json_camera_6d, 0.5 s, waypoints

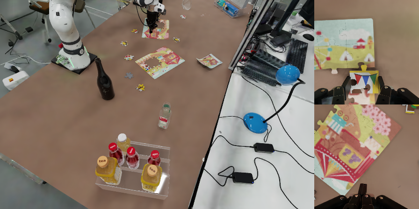R -50 -597 1373, -7 56 83, 59 69 -41, 0. L 1 -817 1590, -7 56 83, 7 -82 56, 51. Camera 873, 6 -56 -82
{"right": {"position": [-0.050, -0.597, 1.373], "rotation": [0.802, -0.461, 0.379, 0.593, 0.690, -0.415], "gripper": 0.000}, "left": {"position": [0.001, -0.817, 1.590], "rotation": [-0.995, -0.099, -0.012, 0.075, -0.822, 0.564], "gripper": 0.051}}

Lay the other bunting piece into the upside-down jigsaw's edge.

{"right": {"position": [-0.051, -0.597, 1.373], "rotation": [0.803, -0.462, 0.377, 0.592, 0.691, -0.414], "gripper": 0.000}, "left": {"position": [-0.001, -0.809, 1.593], "rotation": [-0.996, -0.087, -0.019, 0.061, -0.818, 0.572], "gripper": 0.042}}
